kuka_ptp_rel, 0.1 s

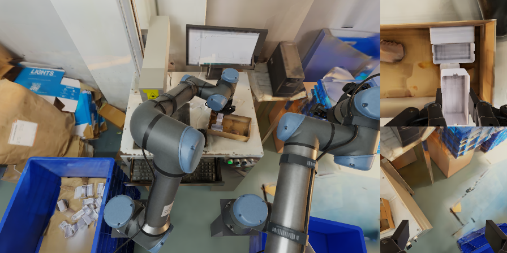R joints -109 -54 -113 -75 82 16, 269 -519 416, 39 -28 -88, -60 -80 -1, 88. L joints -119 -121 -85 -64 90 164, 519 -198 88, 0 0 -100, 25 97 0, 31. Camera -129 -2 1048, 51 -2 -86, -1 -100 2

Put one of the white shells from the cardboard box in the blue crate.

L: PTP_REL {A1 -0.03, A2 0.17, A3 -0.21, A4 0.03, A5 0.00, A6 0.08}
L: GRIP(16.3)
